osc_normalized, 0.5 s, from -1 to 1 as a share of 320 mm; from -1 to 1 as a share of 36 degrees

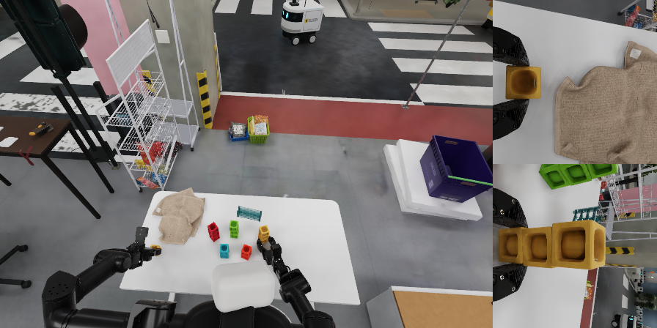R 526 -87 21, 85 36 -38, 39 -92 0, 44. L 401 494 53, 50 0 -87, -1 -100 -1, 44. Camera -74 -26 1335, 66 4 -75, 8 -100 1

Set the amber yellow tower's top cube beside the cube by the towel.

[0.000, 0.000, 0.000, 0.000, 0.000, 0.000, 0.19, 0.007, 0.000, -0.027, 0.003, -0.001, -0.005, -0.28]
